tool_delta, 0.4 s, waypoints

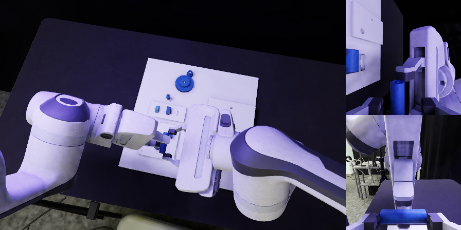R -5 608 143, -93 31 19, 20 0 98, 49. L -26 605 148, 93 31 -19, 30 -95 -6, 40. Camera 807, 0 94 33, 100 0 0

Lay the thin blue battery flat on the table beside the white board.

R500500500500500500497 L501495501501500500499
